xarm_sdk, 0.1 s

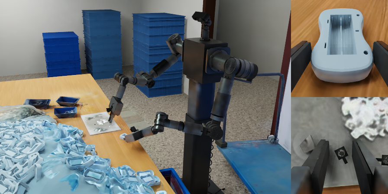R 631 -139 22, 38 0 -93, -1 -100 0, 20. L 584 144 21, 33 -80 -51, -92 -38 0, 51. Camera 1038 1672 867, -33 -88 -34, -94 35 0
right.set_servo_cartesian([631.4, -139.1, 21.8, 179.9, -22.1, -0.3])
right.set_gripper_position(213)
left.set_servo_cartesian([583.7, 144.0, 20.5, 179.7, -59.7, -67.1])
left.set_gripper_position(539)

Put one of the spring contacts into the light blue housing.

right.set_gripper_position(176)
left.set_servo_cartesian([583.8, 144.1, 20.5, 179.8, -59.7, -67.3])
left.set_gripper_position(384)
